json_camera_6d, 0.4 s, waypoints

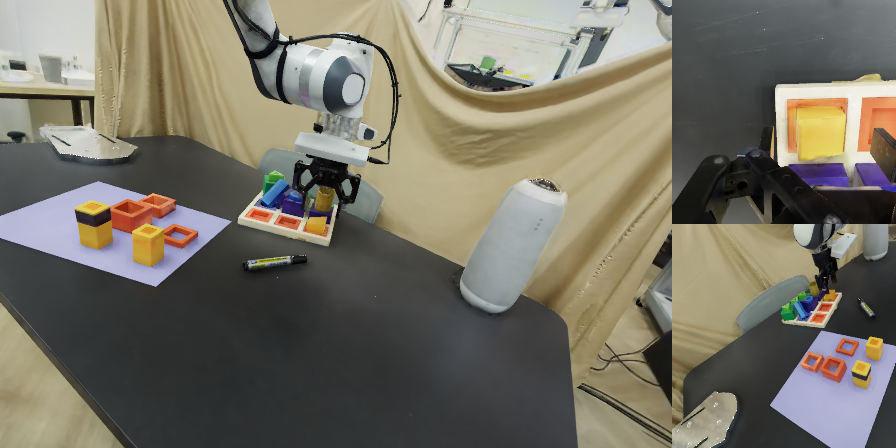R -35 -28 742, -20 88 43, -97 -24 3, 74. Camera 372, 23 -87 -43
{"arm": {"position": [-0.035, -0.028, 0.742], "rotation": [-0.130, 0.409, -0.903, -0.971, -0.236, 0.032], "gripper": 0.074}}

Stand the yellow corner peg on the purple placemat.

{"arm": {"position": [-0.044, -0.006, 0.764], "rotation": [-0.105, 0.419, -0.902, -0.969, -0.248, -0.002], "gripper": 0.074}}
